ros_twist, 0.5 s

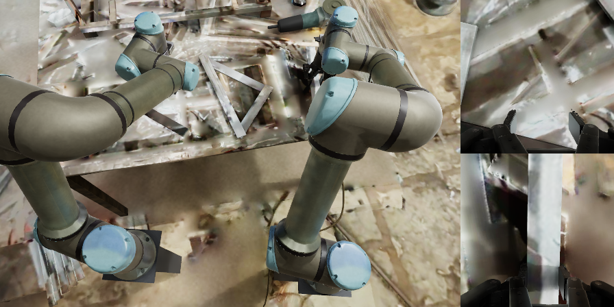R 678 -298 58, -1 0 -100, 6 -100 0, 38. L 588 267 81, -1 1 -100, -23 -97 0, 65. Camera -47 -3 1017, 38 2 -92, 6 -100 1

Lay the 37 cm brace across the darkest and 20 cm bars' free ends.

right_twist: {linear: {x: -0.039, y: 0.268, z: 0.007}, angular: {x: 0.00, y: -0.01, z: 0.23}}
right_gripper: {position: 0.000}
left_twist: {linear: {x: -0.058, y: 0.260, z: 0.001}, angular: {x: 0.00, y: 0.00, z: -1.00}}
left_gripper: {position: 0.064}
